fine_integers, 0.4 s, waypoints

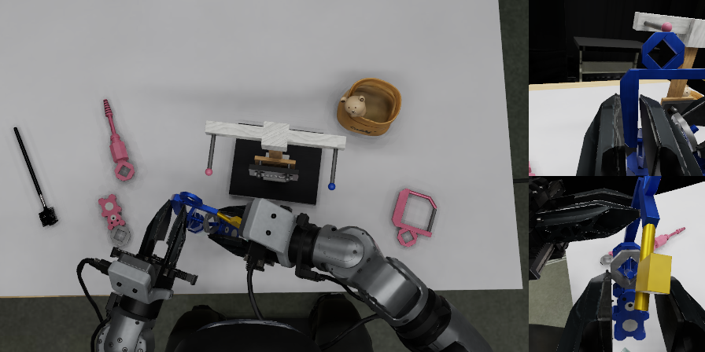R 208 53 162, 25 89 -38, 95 -30 -8, 27. L 224 109 181, 93 -34 11, -36 -93 12, 13. Camera 109 0 1028, 18 0 -98, -1 -100 0
20772,5347,16226,-17671,-12198,-11122,2738,22415,10927,18052,18774,-2219,20526,1286

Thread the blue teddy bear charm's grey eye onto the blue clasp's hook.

20998,6254,15098,-16612,-11084,-12512,0,22462,10951,18102,18783,-2176,20536,0
